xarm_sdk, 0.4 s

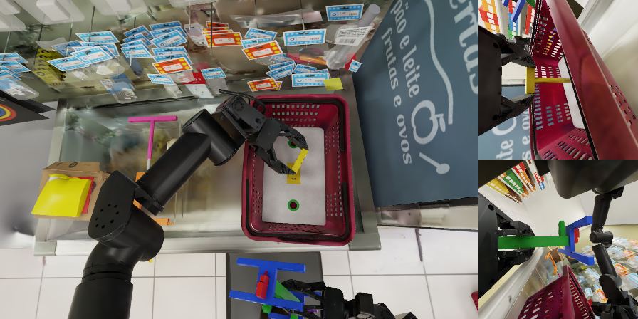R 94 -21 138, 19 98 -2, 89 -18 -41, 29. L 453 -88 199, -42 -69 -59, 86 -52 -1, 72. Camera 296 -6 882, 24 12 -96, -1 -99 -13
right.set_servo_cartesian([94.2, -21.4, 137.5, -93.3, -65.8, -7.9])
right.set_gripper_position(237)
left.set_servo_cartesian([452.5, -88.3, 199.2, -179.1, 54.1, 59.7])
left.set_gripper_position(594)

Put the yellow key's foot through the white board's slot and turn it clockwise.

right.set_servo_cartesian([94.1, -21.3, 137.5, -93.4, -65.7, -7.8])
right.set_gripper_position(0)
left.set_servo_cartesian([453.0, -86.7, 197.8, -179.3, 53.5, 59.4])
left.set_gripper_position(788)
